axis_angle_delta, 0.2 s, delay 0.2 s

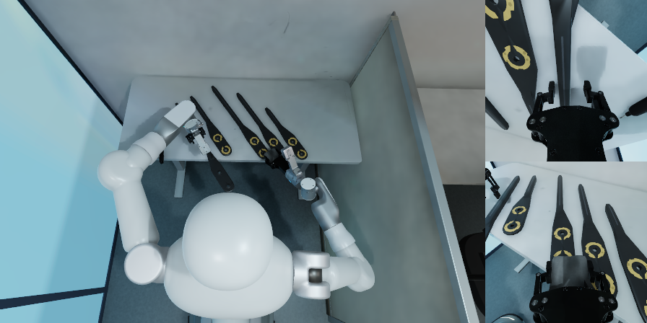R 502 -156 55, 75 52 -41, 57 -82 0, 57. L 572 203 50, 12 -3 -99, -57 82 -9, 46. Camera -4 -19 1202, 38 0 -93, 5 -100 2

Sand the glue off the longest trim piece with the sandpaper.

right position: 3.0 -12.4 -0.1; rotation: 0.02 0.03 -1.00 8.0; gripper: 4.0
left position: -1.4 8.8 3.6; rotation: 0.85 0.52 0.01 4.2; gripper: 4.6
